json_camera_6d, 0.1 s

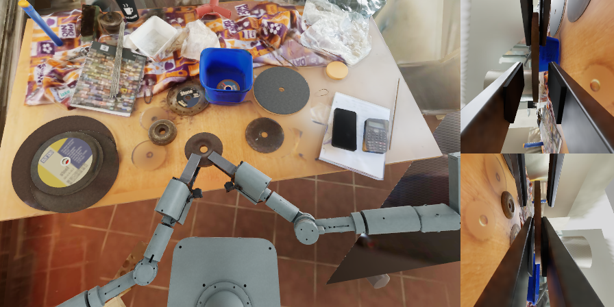R -47 15 650, -80 -55 26, 1 -43 -90, 6. L -101 23 646, 33 -85 42, 0 44 90, 27. Base. Head 0 70. Camera 754, 2 -34 -94
{"right": {"position": [-0.047, 0.015, 0.650], "rotation": [-0.605, 0.716, -0.348, 0.007, -0.433, -0.902], "gripper": 0.006}, "left": {"position": [-0.101, 0.023, 0.646], "rotation": [0.944, 0.296, -0.145, -0.001, 0.442, 0.897], "gripper": 0.027}, "base": [0.000, 0.000, 0.000], "head": [-0.001, 1.221]}

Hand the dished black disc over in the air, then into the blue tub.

{"right": {"position": [-0.047, 0.015, 0.650], "rotation": [-0.604, 0.716, -0.349, 0.008, -0.433, -0.902], "gripper": 0.000}, "left": {"position": [-0.101, 0.023, 0.646], "rotation": [0.944, 0.298, -0.142, -0.004, 0.441, 0.898], "gripper": 0.026}, "base": [0.000, 0.000, 0.000], "head": [0.000, 1.220]}
